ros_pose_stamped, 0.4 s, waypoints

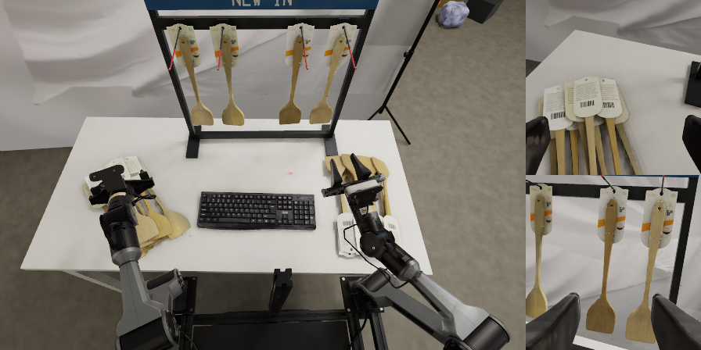R 278 -196 375, 95 26 17, 25 -96 9, 51. L 268 426 293, 77 36 -52, 39 -92 -5, 100. Camera -146 24 1016, 51 0 -86, 0 -100 0
right_pose: {position: {x: 0.2784, y: -0.1957, z: 0.3753}, orientation: {x: -0.634, y: -0.116, z: -0.762, w: 0.066}}
right_gripper: {position: 0.0505}
left_pose: {position: {x: 0.2677, y: 0.4260, z: 0.2934}, orientation: {x: -0.857, y: -0.162, z: -0.474, w: 0.122}}
left_gripper: {position: 0.0998}

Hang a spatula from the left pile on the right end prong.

right_pose: {position: {x: 0.3588, y: -0.1435, z: 0.4823}, orientation: {x: -0.568, y: -0.007, z: -0.823, w: -0.002}}
right_gripper: {position: 0.0497}
left_pose: {position: {x: 0.3254, y: 0.5507, z: 0.2716}, orientation: {x: -0.918, y: -0.286, z: -0.257, w: 0.095}}
